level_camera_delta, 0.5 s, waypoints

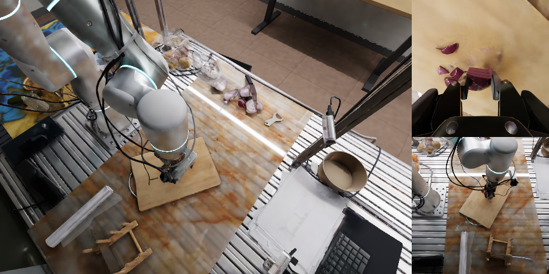R -114 729 246, -7 100 5, -60 0 -80, 32. Camera 790, 0 89 46, 100 0 0

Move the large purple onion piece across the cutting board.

R384513539505501505488
